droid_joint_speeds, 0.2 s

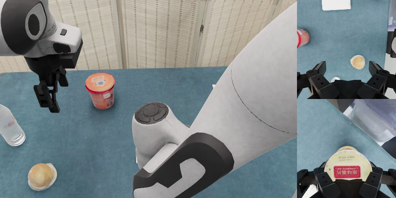R joints 61 -6 -10 -167 0 155 142, 194 -6 71, -8 -7 -99, -69 72 0, 64. L joints 0 -40 0 -153 0 113 44, 332 253 315, 0 -1 -100, -100 -3 0, 85. Camera -88 13 767, 68 2 -73, 3 -100 0

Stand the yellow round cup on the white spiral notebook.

[-0.03, -0.26, 0.01, 0.00, -0.08, -0.25, 0.06, 0.71, 0.00, 0.00, 0.00, 0.00, 0.00, 0.00, 0.00, 0.00]
